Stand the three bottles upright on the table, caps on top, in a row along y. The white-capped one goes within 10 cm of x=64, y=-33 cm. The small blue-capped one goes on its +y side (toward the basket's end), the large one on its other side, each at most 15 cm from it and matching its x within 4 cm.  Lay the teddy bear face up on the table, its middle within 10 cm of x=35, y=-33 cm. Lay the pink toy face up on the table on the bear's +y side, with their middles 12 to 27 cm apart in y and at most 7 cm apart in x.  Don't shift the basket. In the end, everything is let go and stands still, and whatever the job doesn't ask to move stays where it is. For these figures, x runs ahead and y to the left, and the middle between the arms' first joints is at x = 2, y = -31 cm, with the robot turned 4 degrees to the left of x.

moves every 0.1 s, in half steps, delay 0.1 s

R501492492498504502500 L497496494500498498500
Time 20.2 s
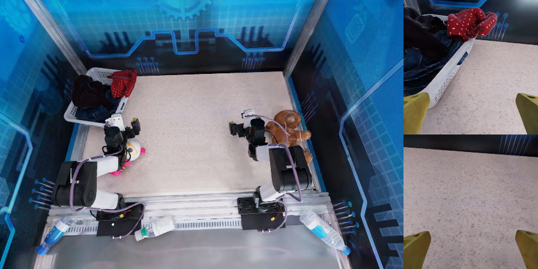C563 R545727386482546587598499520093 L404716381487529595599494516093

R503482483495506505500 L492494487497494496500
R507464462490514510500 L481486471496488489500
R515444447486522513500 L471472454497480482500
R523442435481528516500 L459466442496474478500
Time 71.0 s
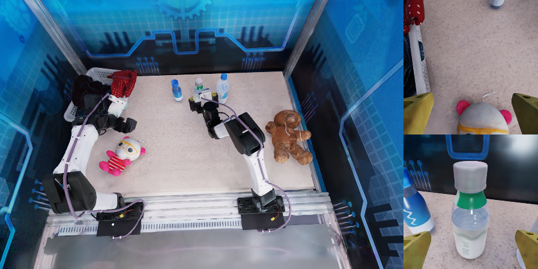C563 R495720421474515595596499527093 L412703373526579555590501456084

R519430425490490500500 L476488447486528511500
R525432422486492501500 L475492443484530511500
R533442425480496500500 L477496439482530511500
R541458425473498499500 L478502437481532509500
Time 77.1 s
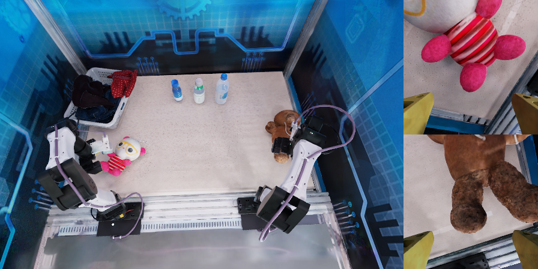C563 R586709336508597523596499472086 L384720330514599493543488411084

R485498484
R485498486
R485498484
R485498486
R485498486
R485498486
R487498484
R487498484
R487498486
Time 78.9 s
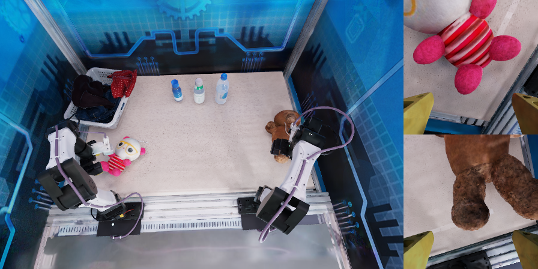C563 R584712334505598520596501472086 L385722328515598490543484411084

R497558507 L486552501507504503500
R504558520506502497500 L486558511509504504500
R509552529509502496500 L487554517511504506500
R512550532509502496500 L487552521511502506500
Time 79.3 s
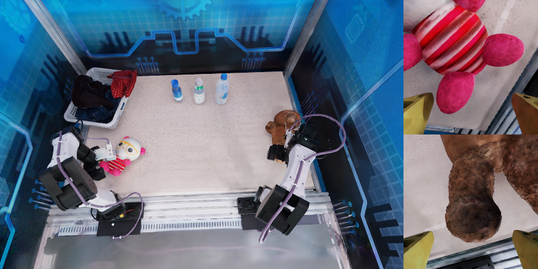C563 R583722333504598518596501472086 L386730325516598489543483411084

R512544530508502497500 L488546523509502506500
R511538526506502497500 L488540523509502504500
R508524523506502497500 L487532521507502503500
R508516519506502497500 L489526518505502503500
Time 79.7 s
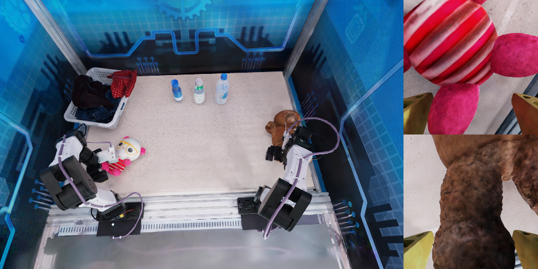C563 R584729335504598519596501472086 L386735325515598491543485411084

R504510513506502497500 L491520518
R504508509 L493518516
R501506508502504500460 L492516514504502501460
R501502506502504500460 L494514511502502502460
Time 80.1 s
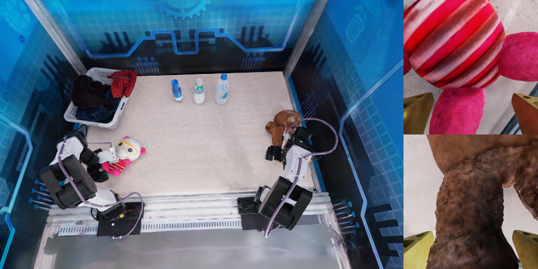C563 R584730336506598521596501472067 L385736325514599492543486411065

R499502506500502500460 L494512511502502502460
R501502504500502500460 L494512513502502500460
R501502504500502500460 L494512511502502500463
R501502504500502500460 L494512511502502500466
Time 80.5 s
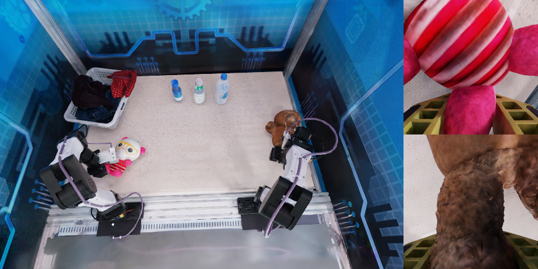C563 R584730336506598521596501472051 L385736325514599492543486411033

R501502504500502500460 L494512511502502500468
R501502504 L496512513502502500468
R501502504 L496512513502502500469
R499496504 L496506513
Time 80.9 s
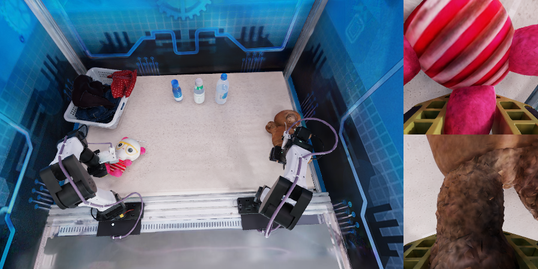C563 R584730337506598521596501471051 L385736325514599492543486411032

R498490502 L496500513
R494468501 L501478514
R490448502 L505456517
R484418501 L512424520
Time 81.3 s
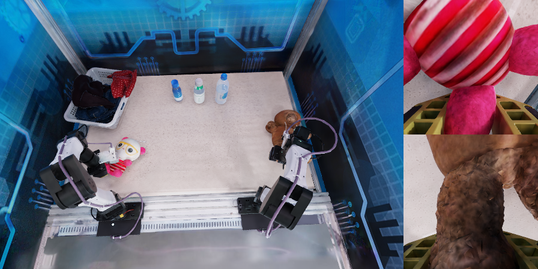C563 R583729336505598520596501471051 L386735325515598490543485411032

R482394503 L518400523
R478406504 L526412518
R477428498503502495490 L532440508
R476456490 L533466502
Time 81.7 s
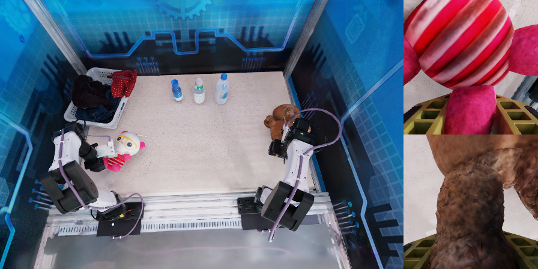C563 R579718339503598521596503473051 L388724328513599492541488410032

R484466489499506496490 L528476507
R493462495505506493490 L521474516504494499490
R498458502509506492490 L518472521508494499490
R499456506510504490490 L516472523508494501490
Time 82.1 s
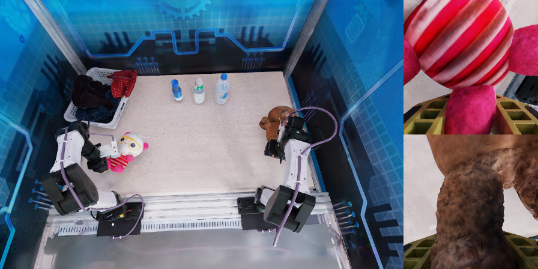C563 R575718337501599517596504473051 L392722327514598489542484411032

R497458507508504490490 L518472523508496499490
R501462506508504490490 L514476522508496499490
R507464503509504492490 L510480521510496498490
R513466502509504492490 L506482519510496498490
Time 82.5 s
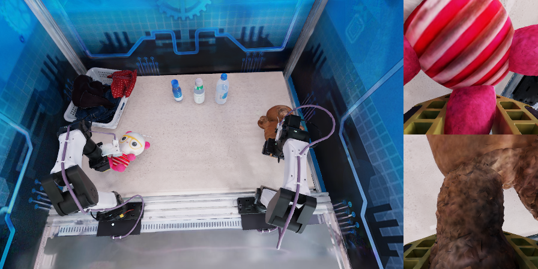C563 R573717337501599516596504473051 L394721327513598488543484411032

R513466504510504490490 L506482521510498498490
R513466506510502490490 L506484521509498496490
R513468506510502490490 L506484521509498496490
R513468506510502490490 L504484522510500498490
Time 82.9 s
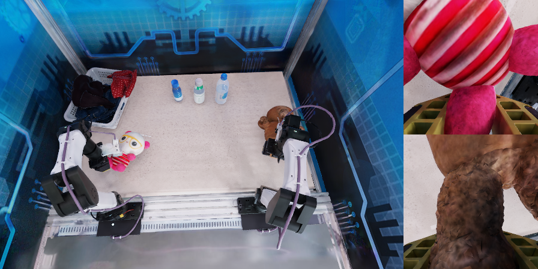C563 R573717337501599516596504472051 L394721327513598489543484411032

R513466506510502490490 L504484522510500498490
R513468506510502490490 L506484521509500496490
R513466506510502490490 L506484521509500496490
R513466506510502490490 L504484522510500498490
R513468506510502490490 L504484522510500498490
R513468506510502490490 L504484522510500498490
R513468506510502490490 L504484522510500498490
R513466506510500490490 L504484522510500498490
R513468506510500490490 L506486519508498497490
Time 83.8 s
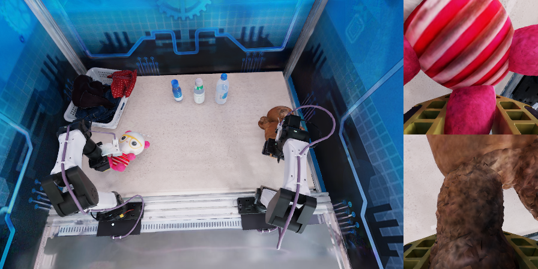C563 R573716337502599516596503471051 L393720328512599490543485411032

R511472506509500492490 L506492513506498497490
R511478504507500493490 L507496507
R509480503507500495490 L507498505
R509480504507500495490 L505498503
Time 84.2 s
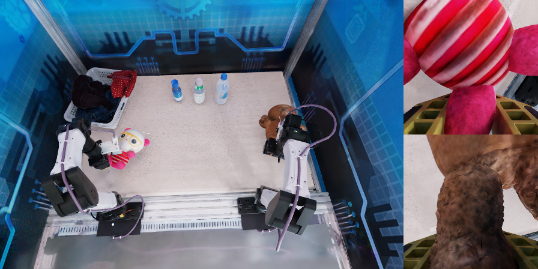C563 R573715337503598518596503471051 L394719329512599491543487411032

R509480504507500495490 L505498503
R509480504507500495490 L505498505
R509480504507500495490 L505498503
R507480505507500495490 L505498505
R507480505507500495490 L505498505
R507480505507500495490 L505498503
R499480504505500495490 L509498506
R491480506505500495490 L514500508503496495490
R467480506505500495490 L526500511503494495490
R447480508505502495490 L537502514501490496490
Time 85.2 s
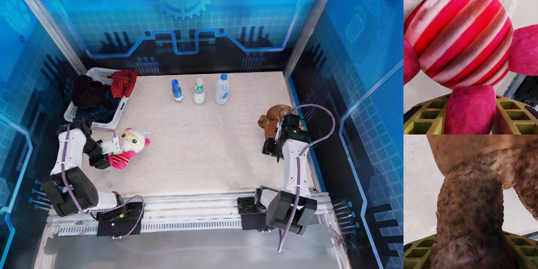C563 R572715337502598517596503472051 L394719329513599491544487411032

R432480508505504495490 L548504516502488498490
R430480507503510495490 L550506515502484498490
R434482506503514495490 L548508518504480497490
R436482506503516495490 L546510518504480497490
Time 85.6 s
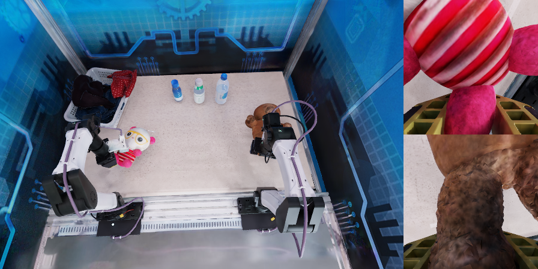C563 R558714338501599517597503478051 L401719331513599491546486412032

R436486508503518495490 L546512520504480497490
R436488508503518493490 L548514520504480497490
R437488509503518493490 L549516522504478497490
R435488512505518493490 L549518522504478497490
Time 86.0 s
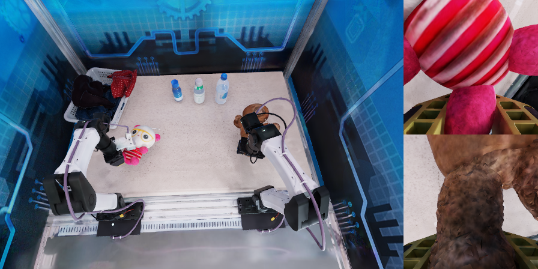C563 R544714338501599516597503477051 L409719332513599492551486415032

R437488511505516493490 L549518522503478495490
R435488512507516493490 L549520522503478495490
R435488512507516493490 L549522522503480495490
R435490514509514492490 L549524524502480498490
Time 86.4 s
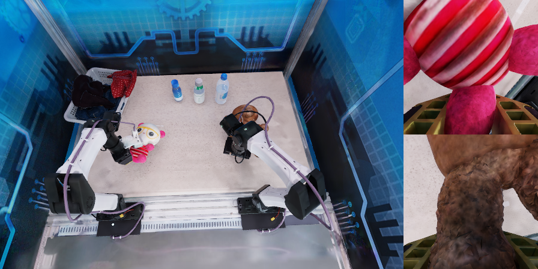C563 R530714338502599515597502476051 L416719334513599494557487419032

R435492514509514492490 L549526524502480498490
R434492516511514492490 L549528526502480498490
R432492516511512492490 L547532526501480496490
R430492517511512492490 L548534528501480496490
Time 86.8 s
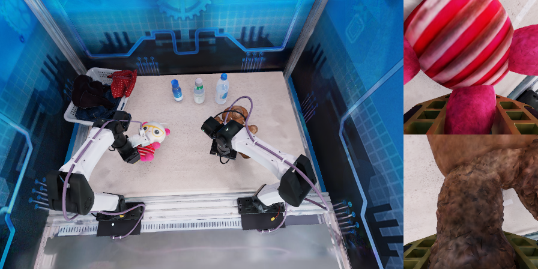C563 R515714337503599514597501474051 L424720335513599495562488423032

R432494516513512494490 L544542529501482496490
R430496517513512494490 L543548527502484498490
R432500516513510492490 L535554524502488498490
R430502519513510492490 L530560521502490498490
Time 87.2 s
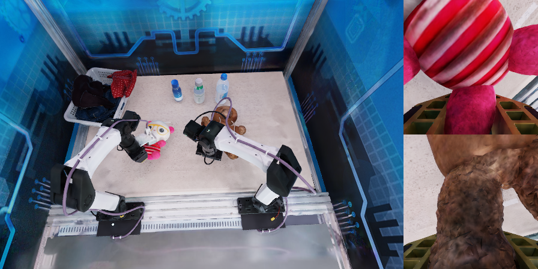C563 R500715337503599516596502472051 L431723337514599496567488426032

R434510518513508492490 L518562519502492498490
R438514515513508492490 L513560518504494497490
R450530515513508492490 L509556517504496497490
R460542517513506492490 L507552515504498497490
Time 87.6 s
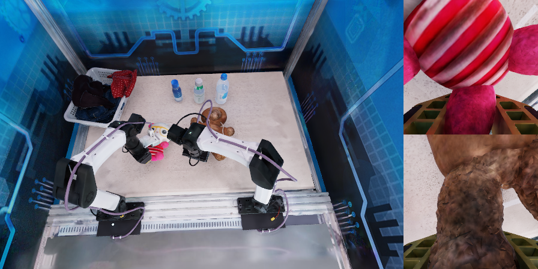C563 R487718336504599517596502471051 L432729338514599496569487428032

R485550519511506492490 L507548515
R500550520511506492490 L506546513
R512542520511504492490 L506540511
R517540515510502490490 L506538511
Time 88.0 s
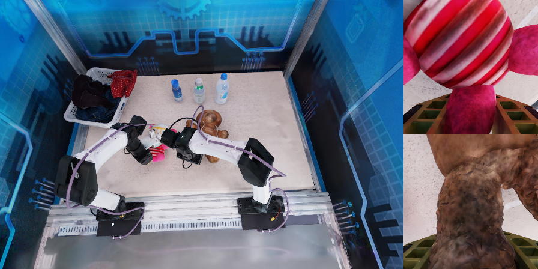C563 R483724337503598518595503469051 L432733338514599496569488428032

R519528515508502488532 L506532509502498498540
R518522511506502489532 L506528509502498498540
R518518509504500489527 L505526505502498498540
R521518506504500487500 L503526504500500498513
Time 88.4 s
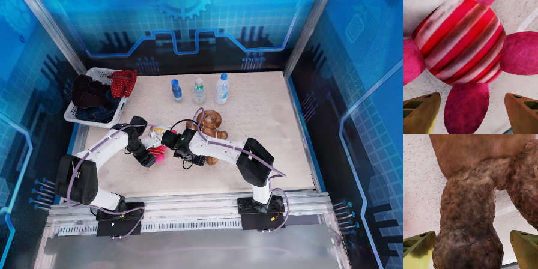C563 R483726338502598521595505469081 L432734339514599498569488429074

R523518504502500487500 L502526502500500498508
R525518504501500486500 L502526502
R525520502501500486500 L502526502
R525518502501500486500 L502524502
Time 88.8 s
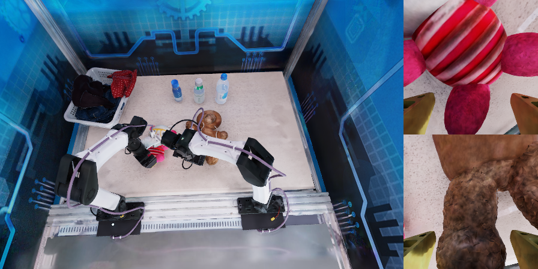C563 R483726339501598521595506469081 L432734339514599498569489429082

R525520502501500486500 L502524502
R525514502499500486500 L502520502
R524510500499500486500 L502516502
R524496496499500486500 L498500502
R521480492499500486500 L496484503
R520456486499502486500 L494460503
R515436483500502488500 L494436509
R527420479501498486500 L485416507505498495500
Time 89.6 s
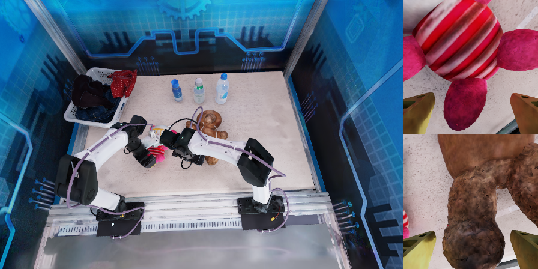C563 R481721338501598522595506469081 L432729339514599497569488429082

R540412474503494483500 L476408500507496495500
R565414476509482482500 L461416487515490491500
R584414479515470483500 L453426478523486490500
R593426487519464484500 L453448476526484487500
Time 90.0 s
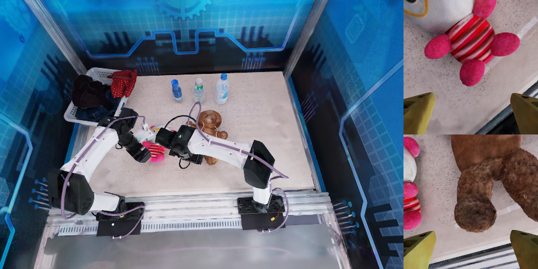C563 R481711335500597523596506473081 L429716340517598505572491431082

R592450491519464480500 L462468479525486489500
R580476494516466479500 L470494481517488491500
R558492498512474477500 L482508491509494492500
R549496501511478480500 L486508499509496492500
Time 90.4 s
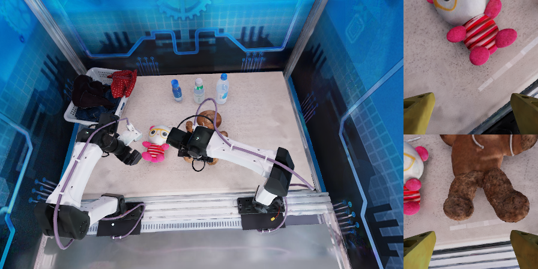C563 R491702333497595532599507489081 L422707335521595522579497439082

R543492502511480484500 L488506502511496494500
R545492502512482486500 L488504502513496494500
R543488502512482490500 L489504504513496496500
R539486503512482490500 L489504504513496496500
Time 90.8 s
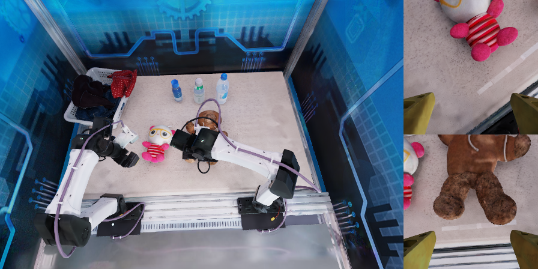C563 R495701332497594534600504497081 L420706334522594526581497441082

R538488505512484490500 L487506506511496496500
R534490506510486490500 L487506508511496496500
R528494507508488490500 L492508512509498496500
R524498508509492492500 L496510513508502497500
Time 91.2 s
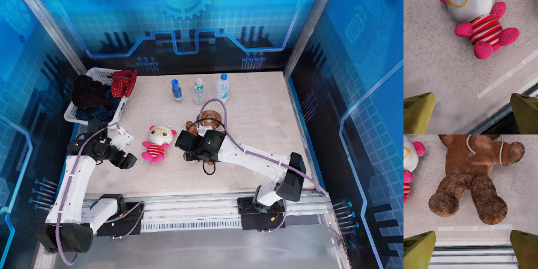C563 R498700331496593536600503503081 L418705332523593530583498444082

R519498507507494493500 L499512514506502497500
R519500507507496493500 L499512516506502499500
R518496507507498493500 L497512517506502499500
R518498507507498493500 L497510517506502499500
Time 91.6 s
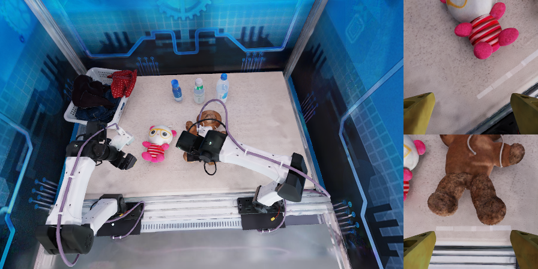C563 R498700331496593536600503504081 L418705332524592530583498444082

R518498507507498493500 L497510517506502499500
R520498509507498493500 L497510517506502499500
R520498509507498493500 L497510517506502499500
R518498507507498493500 L497510517506502499500
R518498507507498493500 L497508517506502499500
R518498507507498493500 L499504516506500501500
R518498507507498493500 L500502512
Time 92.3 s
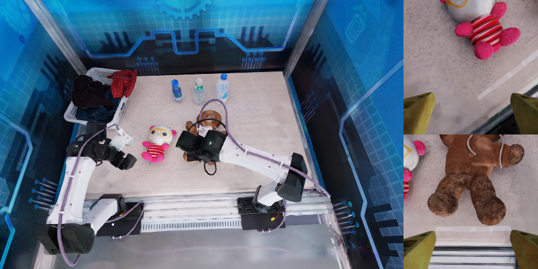C563 R498700332496593536600503504081 L418706333524592532582498443082

R518498507505498493500 L499502508
R518498507505498493500 L501502506
R518498507505498493500 L501502506
R518498507505498493500 L501502506
R518498507505498493500 L501502506
